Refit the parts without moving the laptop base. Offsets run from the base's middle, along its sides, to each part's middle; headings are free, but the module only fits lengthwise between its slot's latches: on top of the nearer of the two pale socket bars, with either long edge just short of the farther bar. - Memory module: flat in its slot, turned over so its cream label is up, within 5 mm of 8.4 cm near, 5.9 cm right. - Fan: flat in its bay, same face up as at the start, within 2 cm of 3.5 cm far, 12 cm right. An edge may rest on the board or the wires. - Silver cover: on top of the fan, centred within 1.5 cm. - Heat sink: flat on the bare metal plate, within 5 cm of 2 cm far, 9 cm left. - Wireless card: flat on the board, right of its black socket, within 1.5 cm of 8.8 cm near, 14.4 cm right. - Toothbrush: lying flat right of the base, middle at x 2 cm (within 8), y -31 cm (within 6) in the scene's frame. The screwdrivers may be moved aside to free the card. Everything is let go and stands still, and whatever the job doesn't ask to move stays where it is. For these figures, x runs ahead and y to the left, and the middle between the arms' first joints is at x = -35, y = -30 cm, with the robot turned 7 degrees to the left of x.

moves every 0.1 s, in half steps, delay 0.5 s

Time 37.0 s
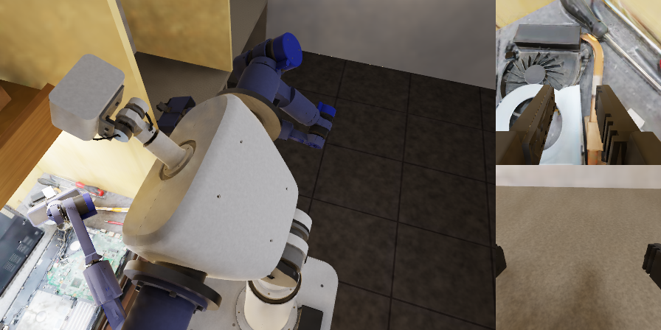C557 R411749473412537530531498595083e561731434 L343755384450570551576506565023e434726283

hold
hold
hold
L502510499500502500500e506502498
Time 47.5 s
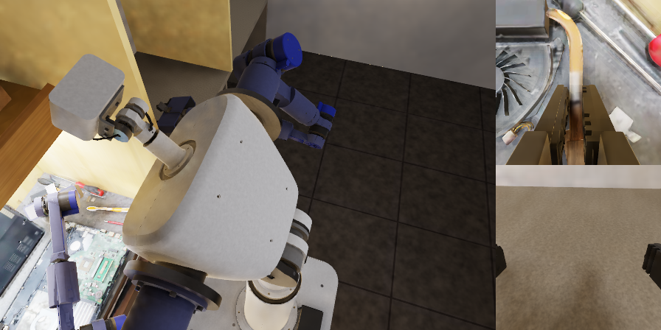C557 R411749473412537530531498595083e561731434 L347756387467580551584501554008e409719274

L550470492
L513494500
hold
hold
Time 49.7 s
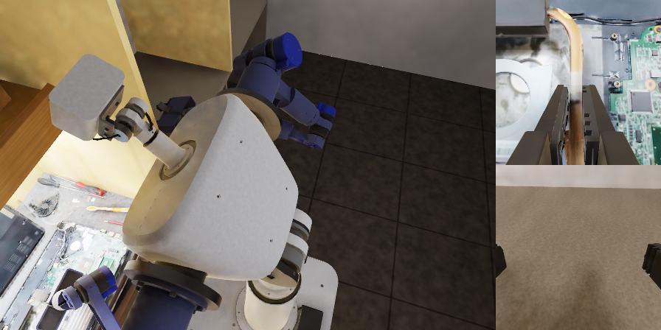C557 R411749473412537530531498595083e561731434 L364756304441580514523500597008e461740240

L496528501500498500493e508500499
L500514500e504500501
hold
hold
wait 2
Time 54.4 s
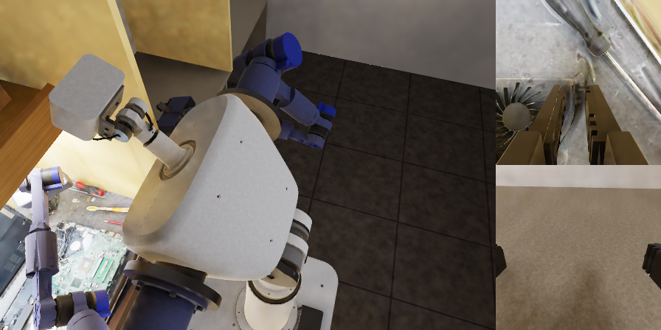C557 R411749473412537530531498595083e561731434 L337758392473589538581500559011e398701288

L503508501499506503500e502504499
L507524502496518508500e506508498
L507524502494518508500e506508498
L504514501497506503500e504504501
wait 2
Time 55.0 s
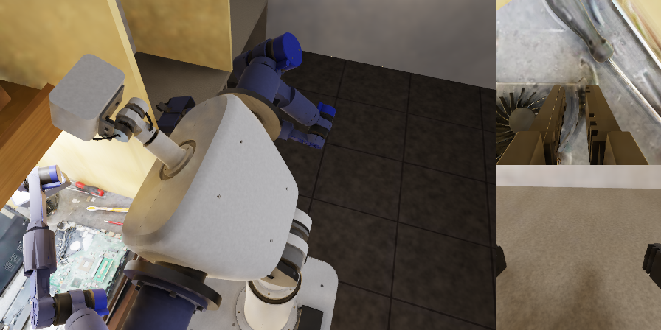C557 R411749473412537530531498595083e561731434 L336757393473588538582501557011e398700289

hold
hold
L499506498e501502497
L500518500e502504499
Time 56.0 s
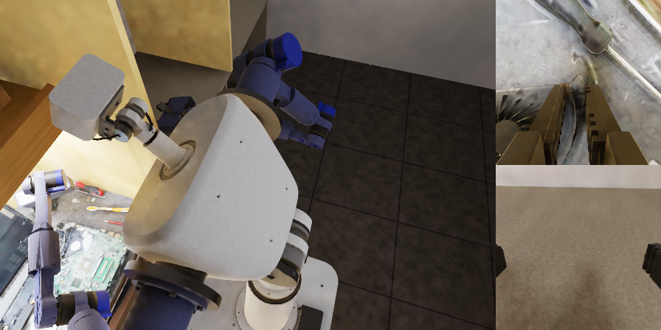C557 R411749473412537530531498595083e561731434 L337763394472588539586505550011e398700289

L500502500500500500495
L500502500500500500495
L502502499500500500493
L502502499500500500494
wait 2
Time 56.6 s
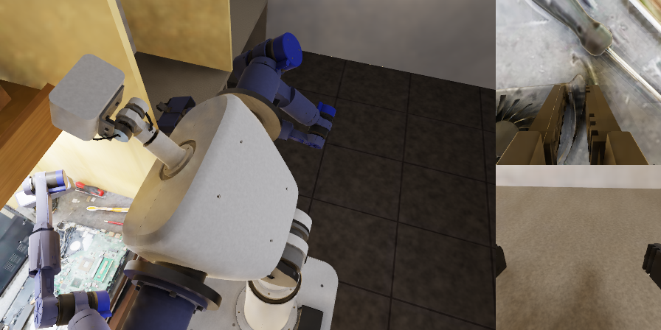C557 R411749473412537530531498595083e561731434 L337763394472588539586506550008e399701289

hold
hold
L499484498
L499466498
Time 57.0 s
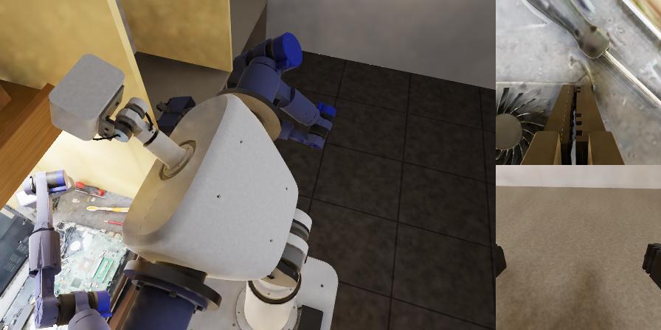C557 R411749473412537530531498595083e561731434 L337763394472588539586506550002e399701289

L532450488
L569440480
L577444473
L578442475
L544468486
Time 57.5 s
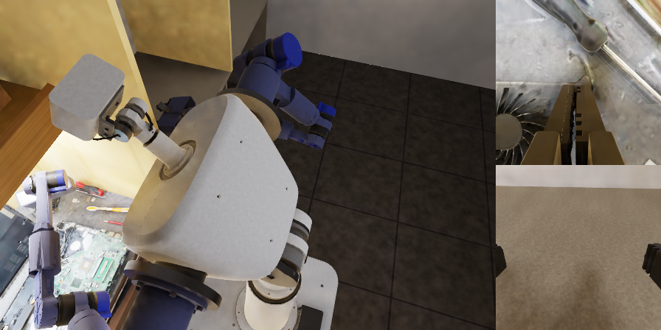C557 R411749473412537530531498595083e561731434 L338761393473589538587505550002e398702287

L510494497
hold
hold
hold
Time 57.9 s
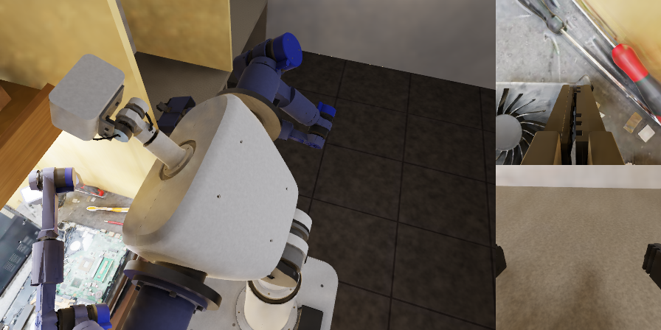C557 R411749473412537530531498595083e561731434 L354747389473588538586505550002e398706282

L501504496500496500499e504504499
L508514480497484499499e519518500
L519524462495468497499e538532500
L528530449495456497499e552542500
L532530437497446499499e565546498
L534524430500442500499e571548498
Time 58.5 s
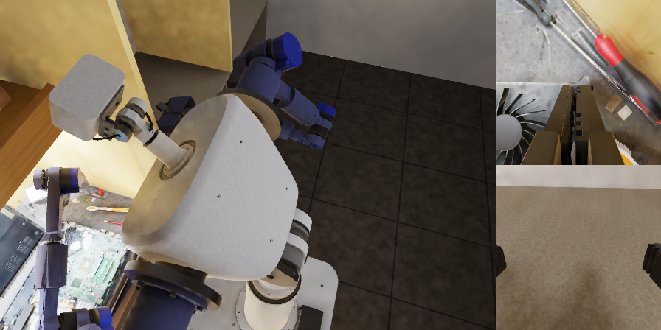C557 R411749473412537530531498595083e561731434 L355747388472588538586505551002e401709280

L536518430501442502499e571542498
L532512431501444504499e565534498
L527506445501456504499e552524498
L517504467501476502499e534514500
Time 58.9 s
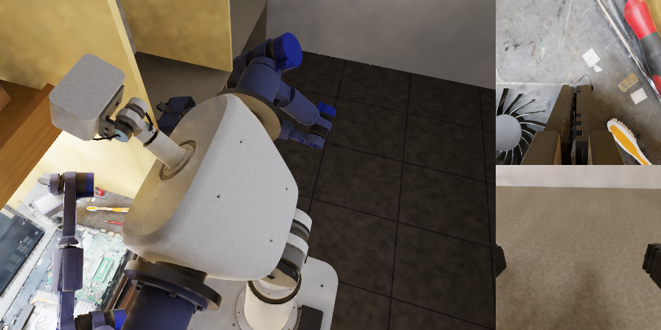C557 R411749473412537530531498595083e561731434 L359752377463589524564506577002e410716280

L509502489502492499499e512506498
hold
hold
hold
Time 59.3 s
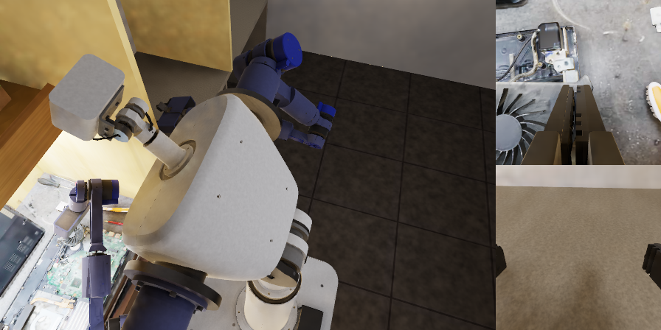C557 R411749473412537530531498595083e561731434 L366755362454588508528506596002e422723280

hold
L499510498e506504498
L498530492e519510494
L499534492e523512495
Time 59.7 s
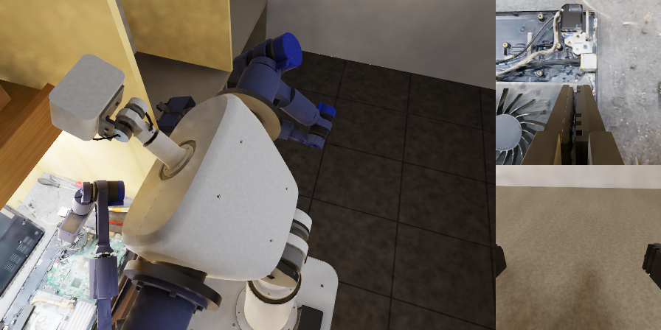C557 R411749473412537530531498595083e561731434 L367754361453588507524505597002e425725279

L500518494e512506498
hold
hold
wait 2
L500500500498500501514
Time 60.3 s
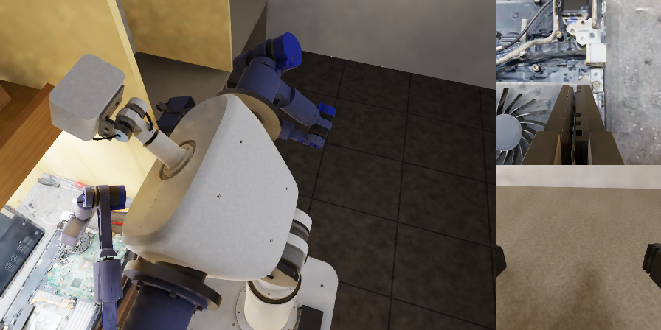C557 R411749473412537530531498595083e561731434 L367759360453588507524505597002e428726278

L500500500498500501510
hold
hold
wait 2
L500482500
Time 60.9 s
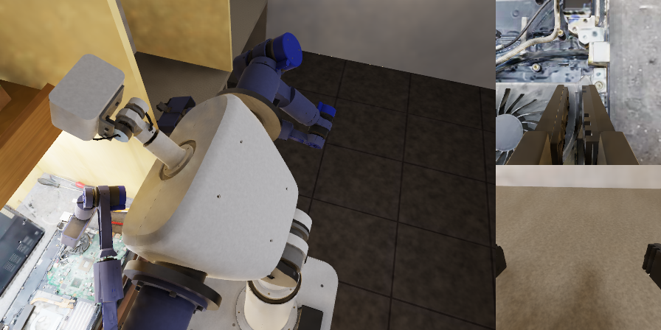C557 R411749473412537530531498595083e561731434 L366760360453588507524505597012e428726278

L500464500
L499466492502500499513
L499474484502500499513
L499486490500500500505
L499496498
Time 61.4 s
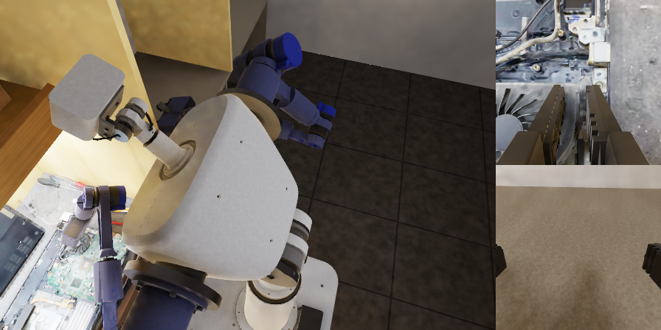C557 R411749473412537530531498595083e561731434 L367759359454588506524506597012e428726278

hold
hold
L503502501502502499500e510504497
L507506502510506499500e534518487
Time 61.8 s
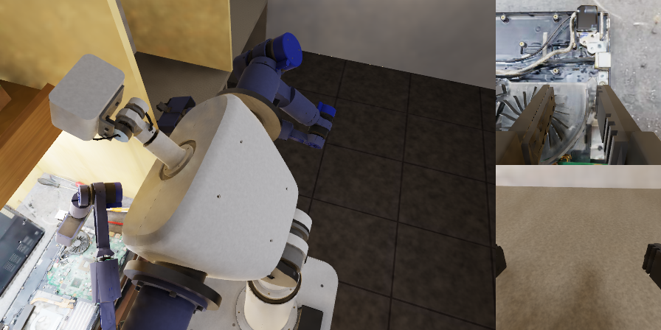C557 R411749473412537530531498595083e561731434 L367753358453588507524505597024e427726279

L513508500521510500500e567532472
L510510484528512502500e597542461
L499510452530508507500e625542452
L487508412526502515500e642534446
L477508369515496520500e648520444
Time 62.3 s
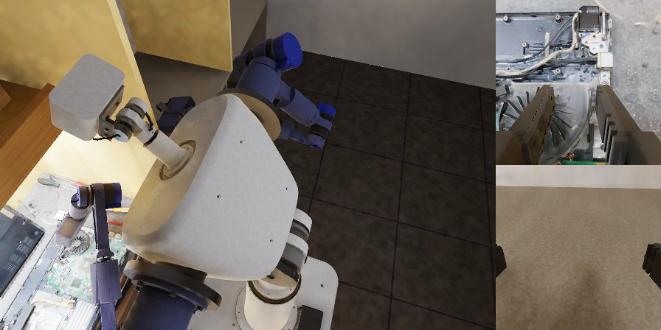C557 R411749473412537530531498595083e561731434 L367753358454588509525503597024e430727278

L475508331504490524500e647504447
L481510309493486525500e639490449
L491504314486484523500e621482457
L500502349485488518500e588480468
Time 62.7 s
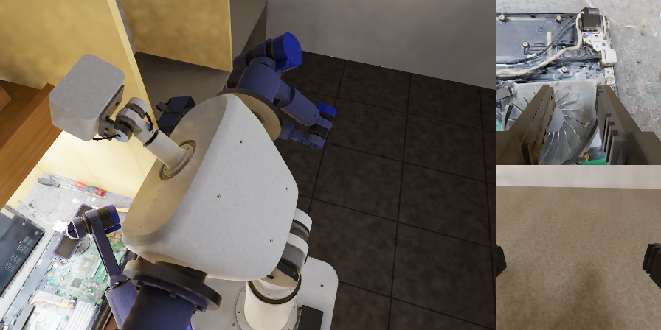C557 R411749473412537530531498595083e561731434 L365753349449580532534484593024e455734268

L504502406488494510500e553486481
L504502465494498502500e519494494
L501500496
hold
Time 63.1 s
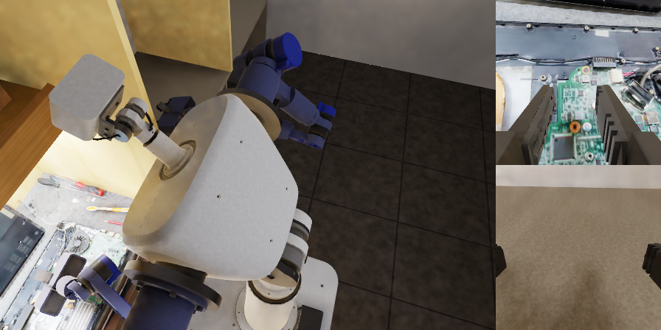C557 R411749473412537530531498595083e561731434 L360753315434570527529491595024e479735259

hold
hold
L500514500500502500500e508498498
L499540503500508500500e515496493
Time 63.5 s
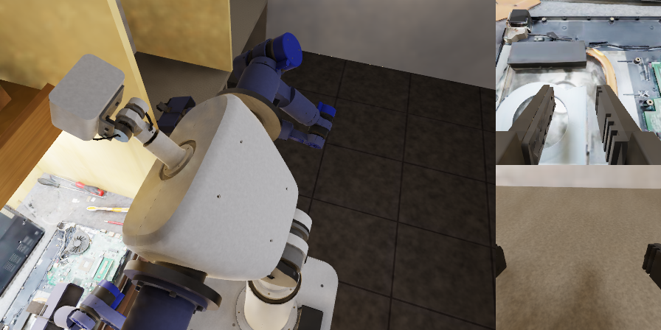C557 R411749473412537530531498595083e561731434 L360753298428567519526500597024e490732255

L500544500500508500500e515496493
L502522499e507498496
L500504500
hold
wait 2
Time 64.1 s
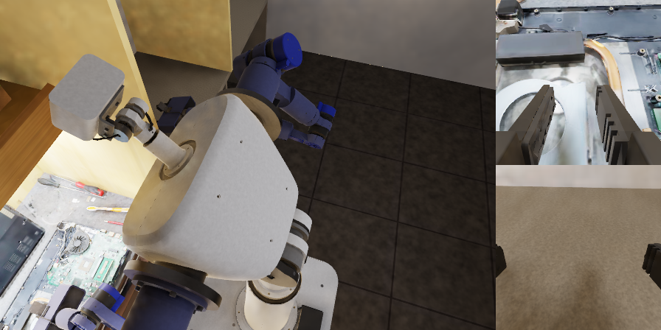C557 R411749473412537530531498595083e561731434 L360759298429567522530500595024e491732255

L500502500500500500494
L500500500500500500494
L500500500500500500489
L500500500500500500489
L502500499500500500492
L500500500500500500494
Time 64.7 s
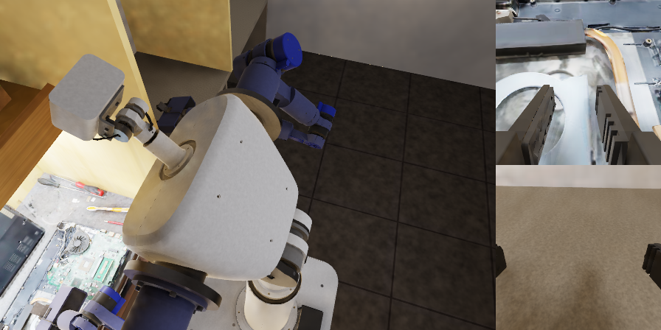C557 R411749473412537530531498595083e561731434 L360759298429567522530500595023e492732254

L500500500500500500495
L500500500500500500495
L500500500500500500495
L500482500500500500504
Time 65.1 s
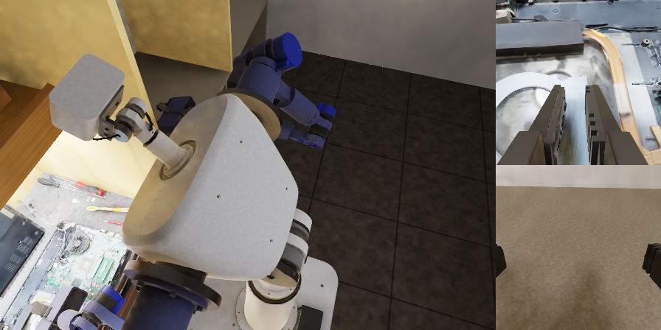C557 R411749473412537530531498595083e561731434 L360759298429567522530500595011e492732254

L500464500
L501466508
L502474518
L500486513e490504495
L499496503e491506486
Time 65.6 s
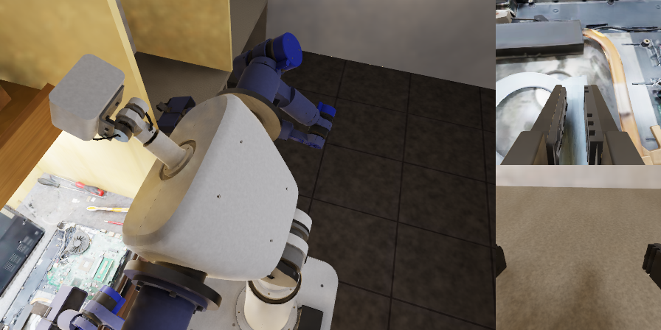C557 R411749473412537530531498595083e561731434 L360759298429567522530501595010e492732255

hold
hold
hold
L500502513e496502499
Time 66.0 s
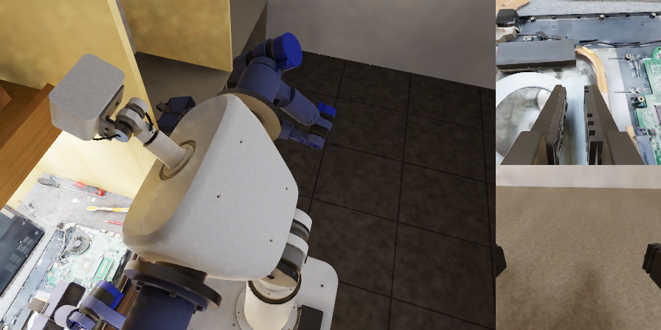C557 R411749473412537530531498595083e561731434 L361753301429567523530500595010e491732257

L501502550505502496500e481506506
L505504595506504494500e460510513
L509502625506504494500e443512520
L514500642504504494500e433512526
L518500643e423510529
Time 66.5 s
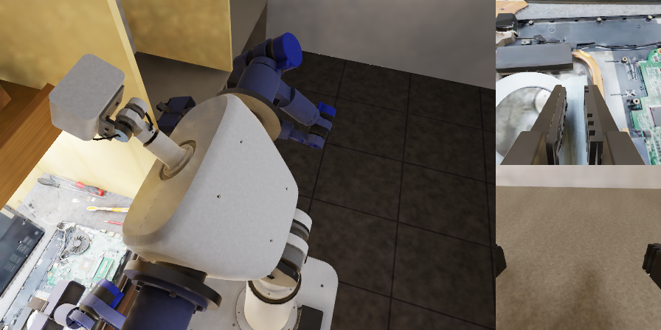C557 R411749473412537530531498595083e561731434 L361753301429567522530500595010e488733256

L517496631498502501500e419506530
L517496612494500502500e420500532
L513494593492496507500e426496532
L507494567493494511500e439494526
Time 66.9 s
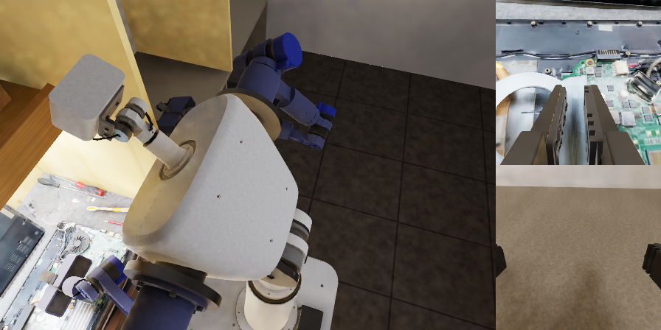C557 R411749473412537530531498595083e561731434 L363754323433569527532494595010e480735259

L502494546494496508500e454494519
L500496525496498506500e472496511
L499498509e488498502
hold
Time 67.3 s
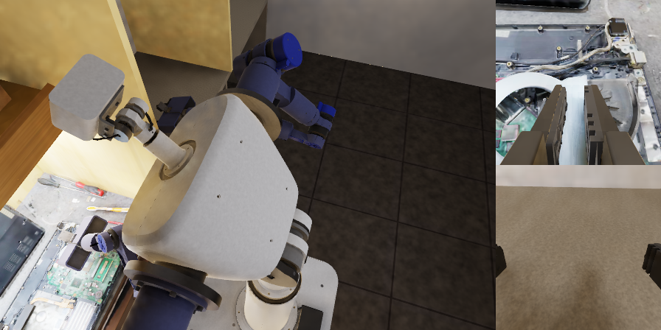C557 R411749473412537530531498595083e561731434 L367754352432570524530496595010e463735266

hold
hold
hold
L499508498e505502496
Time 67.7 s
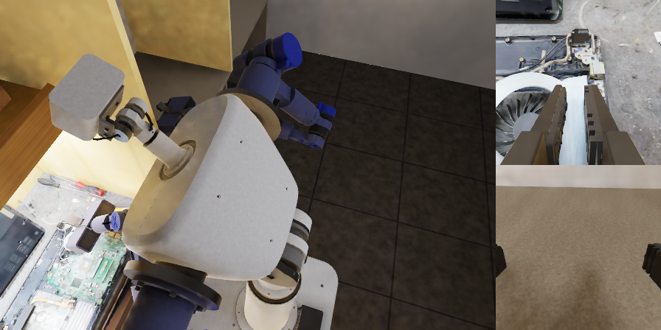C557 R411749473412537530531498595083e561731434 L368753358429567521528501596010e455735269

L500522494e517502493
L499524492e518502492
L501514496e509502495
hold
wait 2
